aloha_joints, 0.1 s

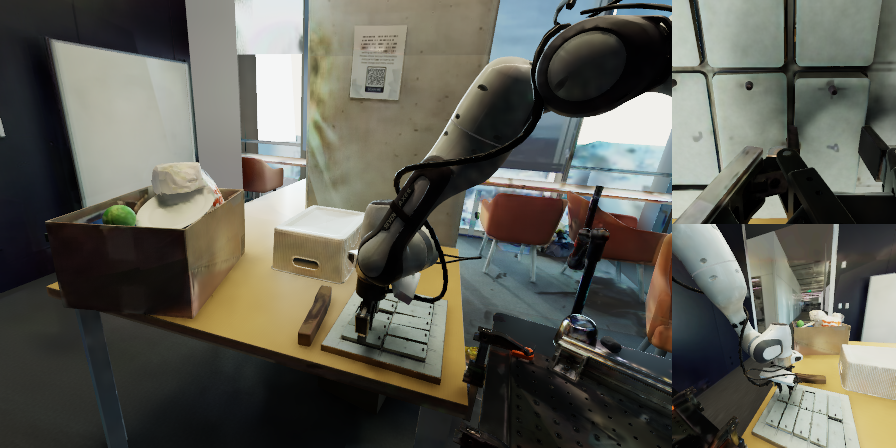R joints -7 53 -4 -104 12 160 -30, 616 -123 39, 5 1 -100, -17 98 0, 48. Camera 352 525 559, 46 -83 -32, -86 -50 5
[-0.126, 0.921, -0.064, -1.817, 0.202, 2.798, -0.521, 0.55]

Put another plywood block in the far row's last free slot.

[-0.128, 0.921, -0.063, -1.819, 0.202, 2.800, -0.522, 0.69]
